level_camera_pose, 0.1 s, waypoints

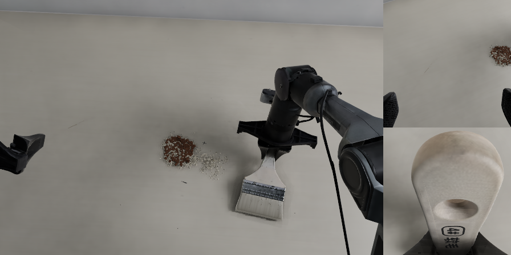R 174 793 324, -6 97 -24, 97 0 -23, 19. L -285 531 259, 27 74 61, 91 0 -41, 99. Camera 835, 0 90 44, 100 0 0
R544698331494597476597500477019 L429633315527574561591500459099

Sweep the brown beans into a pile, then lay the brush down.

R543699331494597476597500477000 L429633315526574561592501460099
